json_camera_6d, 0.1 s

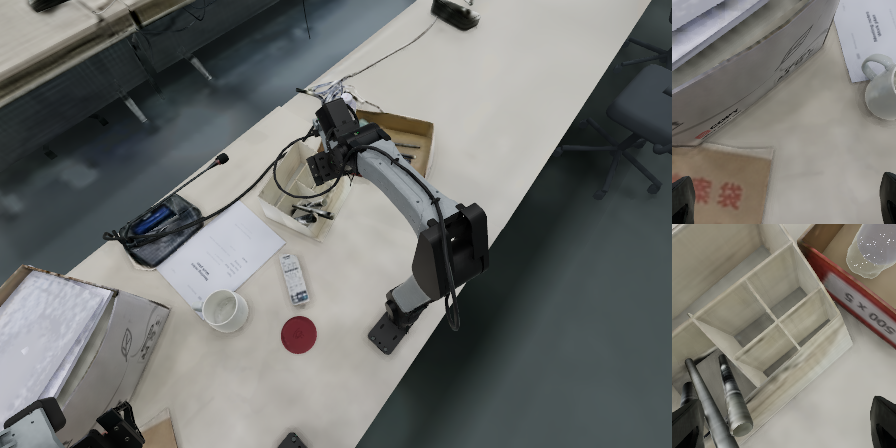R -11 -142 783, -22 -2 98, 91 -37 20, 83. L -349 300 445, -37 -6 93, 78 -55 28, 91. Camera 830, 1 -44 -90
{"right": {"position": [-0.011, -0.142, 0.783], "rotation": [-0.358, -0.929, -0.096, 0.908, -0.370, 0.198], "gripper": 0.083}, "left": {"position": [-0.349, 0.300, 0.445], "rotation": [-0.497, -0.831, -0.251, 0.784, -0.554, 0.280], "gripper": 0.091}}

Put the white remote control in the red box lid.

{"right": {"position": [-0.023, -0.101, 0.772], "rotation": [-0.328, -0.943, -0.057, 0.925, -0.333, 0.183], "gripper": 0.084}, "left": {"position": [-0.349, 0.300, 0.445], "rotation": [-0.496, -0.831, -0.251, 0.785, -0.553, 0.280], "gripper": 0.092}}
